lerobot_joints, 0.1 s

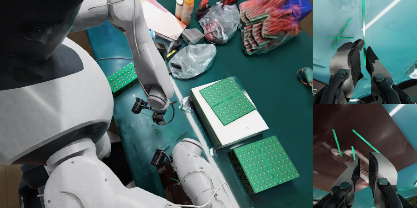R joints 7 -39 -48 -112 -70 -37 33, 272 -250 50, 0 0 -100, 79 62 0, 11. L joints -5 -93 45 -85 151 -26 36, 307 2 51, 0 0 -100, 77 64 1, 2. Camera 105 -336 968, 22 40 -89, 88 -48 0
{"right_j1.pos": 7.1, "right_j2.pos": -38.6, "right_j3.pos": -48.1, "right_j4.pos": -112.0, "right_j5.pos": -69.9, "right_j6.pos": -37.1, "right_j7.pos": 33.1, "right_grip.pos": 9, "left_j1.pos": -5.1, "left_j2.pos": -93.3, "left_j3.pos": 44.6, "left_j4.pos": -84.6, "left_j5.pos": 150.8, "left_j6.pos": -25.9, "left_j7.pos": 36.4, "left_grip.pos": 1}

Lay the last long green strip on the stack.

{"right_j1.pos": 4.2, "right_j2.pos": -44.1, "right_j3.pos": -44.5, "right_j4.pos": -111.7, "right_j5.pos": -61.2, "right_j6.pos": -33.7, "right_j7.pos": 39.7, "right_grip.pos": 9, "left_j1.pos": -7.9, "left_j2.pos": -86.7, "left_j3.pos": 43.7, "left_j4.pos": -91.9, "left_j5.pos": 148.3, "left_j6.pos": -30.3, "left_j7.pos": 34.4, "left_grip.pos": 0}
